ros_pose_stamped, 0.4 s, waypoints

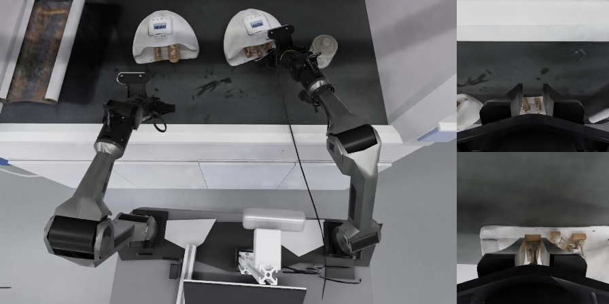R 572 -72 39, 68 26 -68, -36 93 0, 18. L 334 285 95, 53 2 -85, -4 100 0, 29. Camera -44 40 852, 31 2 -95, 5 -100 0
right_pose: {position: {x: 0.5723, y: -0.0718, z: 0.0389}, orientation: {x: -0.168, y: 0.901, z: 0.073, w: 0.392}}
right_gripper: {position: 0.0179}
left_pose: {position: {x: 0.3339, y: 0.2845, z: 0.0954}, orientation: {x: -0.022, y: 0.961, z: 0.006, w: 0.277}}
left_gripper: {position: 0.0287}

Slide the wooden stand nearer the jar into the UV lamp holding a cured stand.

right_pose: {position: {x: 0.6003, y: -0.0616, z: 0.0275}, orientation: {x: -0.168, y: 0.903, z: 0.073, w: 0.388}}
right_gripper: {position: 0.0034}
left_pose: {position: {x: 0.3338, y: 0.2846, z: 0.0952}, orientation: {x: -0.021, y: 0.961, z: 0.006, w: 0.277}}
left_gripper: {position: 0.0285}
